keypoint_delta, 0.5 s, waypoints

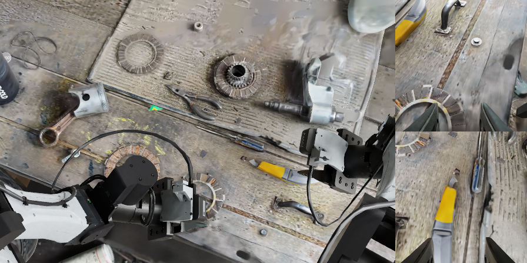R 200 981 327, -68 70 24, 20 -13 97, 42. L 4 1003 234, 83 55 3, 0 5 -100, 36. Camera 1051, 0 93 37, 100 0 0

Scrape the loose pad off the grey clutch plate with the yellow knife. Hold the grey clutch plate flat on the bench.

R497466498512508517508500507 L506463507517476510515464518
